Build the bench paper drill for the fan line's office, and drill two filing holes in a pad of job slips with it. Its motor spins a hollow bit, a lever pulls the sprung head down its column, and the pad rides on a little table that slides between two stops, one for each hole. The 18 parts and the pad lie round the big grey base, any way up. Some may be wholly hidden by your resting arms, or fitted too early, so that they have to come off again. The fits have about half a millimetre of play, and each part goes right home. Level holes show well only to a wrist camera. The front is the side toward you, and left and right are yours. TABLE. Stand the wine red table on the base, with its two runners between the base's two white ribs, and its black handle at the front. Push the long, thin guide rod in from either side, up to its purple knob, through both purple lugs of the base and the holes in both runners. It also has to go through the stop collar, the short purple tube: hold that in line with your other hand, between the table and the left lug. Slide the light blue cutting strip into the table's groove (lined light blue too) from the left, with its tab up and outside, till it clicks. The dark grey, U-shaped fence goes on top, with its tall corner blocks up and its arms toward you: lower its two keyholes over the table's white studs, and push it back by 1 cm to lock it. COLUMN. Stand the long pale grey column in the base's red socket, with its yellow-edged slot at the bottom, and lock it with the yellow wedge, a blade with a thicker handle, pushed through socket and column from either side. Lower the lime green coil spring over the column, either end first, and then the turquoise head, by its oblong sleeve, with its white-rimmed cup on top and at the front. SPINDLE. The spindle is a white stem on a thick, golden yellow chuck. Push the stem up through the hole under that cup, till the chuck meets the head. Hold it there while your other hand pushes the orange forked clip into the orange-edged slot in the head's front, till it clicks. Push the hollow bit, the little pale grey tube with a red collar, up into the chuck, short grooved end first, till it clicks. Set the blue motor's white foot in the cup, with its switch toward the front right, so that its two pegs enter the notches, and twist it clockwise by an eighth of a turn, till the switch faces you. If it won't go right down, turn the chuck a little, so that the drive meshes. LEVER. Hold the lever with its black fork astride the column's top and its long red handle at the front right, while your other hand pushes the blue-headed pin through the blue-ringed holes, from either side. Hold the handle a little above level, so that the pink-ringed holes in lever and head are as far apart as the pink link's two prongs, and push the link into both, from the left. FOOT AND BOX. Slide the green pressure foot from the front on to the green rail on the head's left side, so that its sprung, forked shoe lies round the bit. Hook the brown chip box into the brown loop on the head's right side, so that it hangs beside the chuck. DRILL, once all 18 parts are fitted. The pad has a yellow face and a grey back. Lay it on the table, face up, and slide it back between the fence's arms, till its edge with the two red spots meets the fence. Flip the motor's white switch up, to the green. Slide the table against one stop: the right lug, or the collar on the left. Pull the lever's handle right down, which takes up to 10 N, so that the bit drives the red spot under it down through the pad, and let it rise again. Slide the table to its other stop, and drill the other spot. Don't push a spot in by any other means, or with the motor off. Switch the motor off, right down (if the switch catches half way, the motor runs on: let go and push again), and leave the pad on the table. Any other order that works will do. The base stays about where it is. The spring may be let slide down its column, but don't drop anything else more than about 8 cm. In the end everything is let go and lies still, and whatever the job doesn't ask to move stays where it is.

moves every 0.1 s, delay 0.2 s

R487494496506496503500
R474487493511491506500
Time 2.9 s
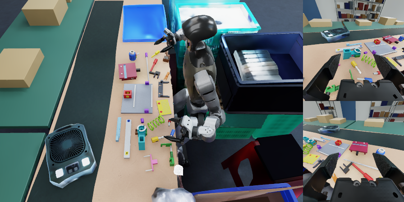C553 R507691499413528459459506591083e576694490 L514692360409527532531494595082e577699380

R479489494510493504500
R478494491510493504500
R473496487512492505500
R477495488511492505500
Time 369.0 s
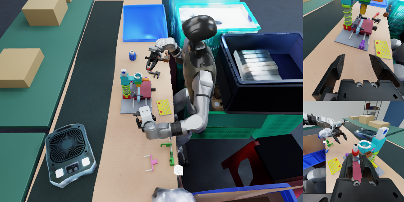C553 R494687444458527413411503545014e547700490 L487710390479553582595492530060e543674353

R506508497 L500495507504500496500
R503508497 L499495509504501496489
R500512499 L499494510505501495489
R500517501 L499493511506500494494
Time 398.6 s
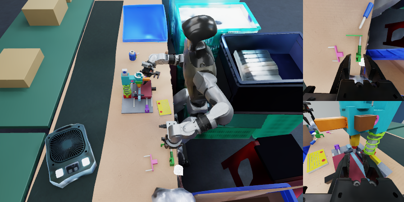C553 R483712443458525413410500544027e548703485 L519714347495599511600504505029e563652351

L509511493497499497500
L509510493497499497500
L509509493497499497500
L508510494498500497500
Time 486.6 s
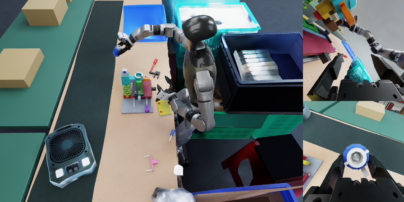C553 R444696496419555478466488593046e526664506 L511702443454478586554416507069e560698368

R494486486501494507490
R495487487501494506490
R495486485501493507490
R495484483501493508490
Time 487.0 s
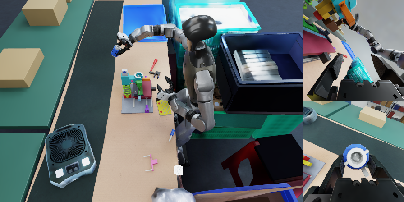C553 R443693492418551473460485591046e526665506 L511702443454478586554416507069e560698368

R495483482501492508490
R496483483501492508490
R496486487501494506490
R497486486500494507490
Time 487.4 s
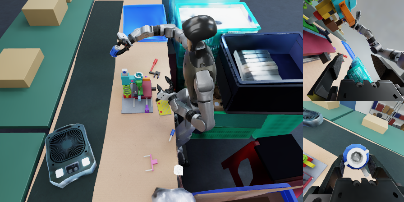C553 R442690487417546467455481587046e526665506 L511702443454478586554416507069e560698368

R497485485500494507490
R498484482501493508490
R498484482501493508490
R498483482501492508490
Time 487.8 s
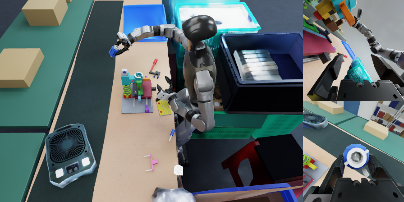C553 R441687483417541462451478584046e525665505 L511702443454478586554416507069e560698368

R498486487501494507490
R499486486501494507490
R499485484501493507490
R500484483501493508490
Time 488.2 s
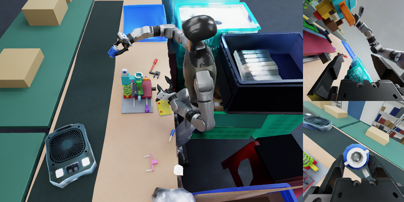C553 R441684479417536457446474580046e525665505 L511702443454478586554416507069e560698368

R500483483501493508490
R501482482500492508490
R500486487500494506490e498505498
R501485486500494507490e498506498
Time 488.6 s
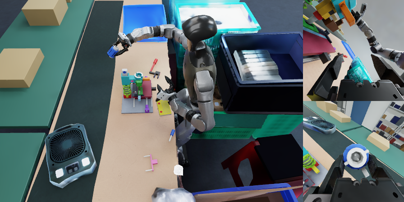C553 R442680474419532451442470576046e525665505 L511702443454478586554416507069e560698368

R502484486501494508490
R503484485502494508490
R503484483501493508490
R504484483501492508490
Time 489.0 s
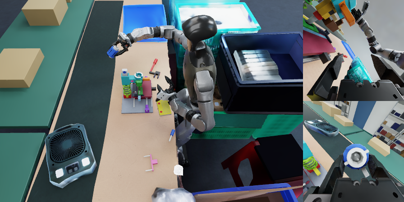C553 R443677470420527446440465572046e525666505 L511702443454478586554416507069e560698368

R502487488500494507490
R503486487500494507490
R504485486500494508490
R505484484501493508490
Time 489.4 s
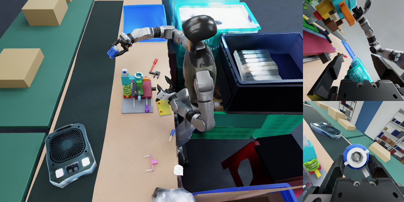C553 R444675467422524441437462568046e525666505 L511702443454478586554416507069e560698368

R506484483501492509490
R506485483501492508490
R507484483501492509490
R507484484501493509490
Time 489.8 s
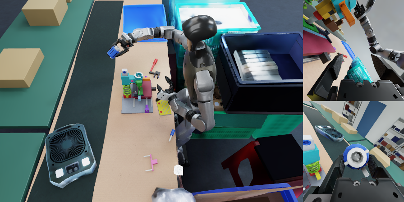C553 R446671462426518435435456562046e524667504 L511702443454478586554416507069e560698368

R508483483501492509490
R508484483501492509490
R508484484501493509490
R509484484501493509490
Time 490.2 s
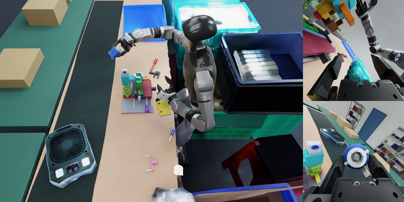C553 R448668457430514430434450556046e524667504 L511702443454478586554416507069e560698368

R510484484501492509490
R510484485501492509490
R511484485501492510490
R510485485501493509490
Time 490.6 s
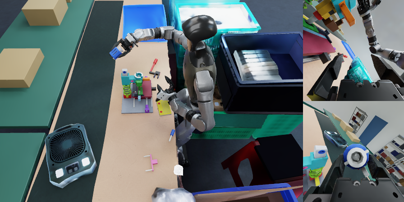C553 R451665453435510425434444550046e524667504 L511702443454478586554416507069e560698368

R511486486501493509490
R511487487501493508490
R511487487501493508490
R510489489501494508490
